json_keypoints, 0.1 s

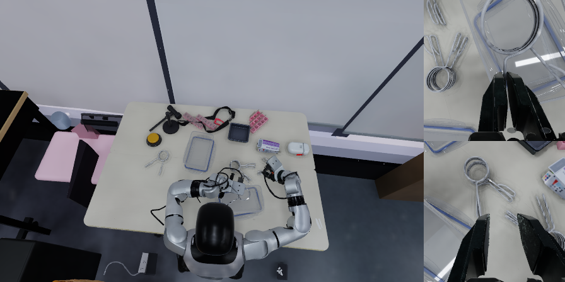R 348 -220 141, 50 49 -71, 69 -72 -2, 29. L 253 -71 119, 9 -45 -89, -95 24 -22, 4. Camera -98 10 1175, 49 3 -87, 6 -100 1
{"right": {"points": [287.7, -279.3, 226.1, 330.5, -202.2, 141.1, 364.6, -237.8, 140.3]}, "left": {"points": [241.8, -16.5, 225.5, 241.6, -68.1, 116.5, 264.1, -73.8, 121.7]}}

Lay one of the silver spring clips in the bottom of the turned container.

{"right": {"points": [287.7, -279.1, 226.2, 330.2, -201.8, 141.1, 365.0, -238.1, 140.3]}, "left": {"points": [241.0, -38.4, 227.2, 246.0, -91.9, 119.4, 264.7, -96.7, 124.5]}}
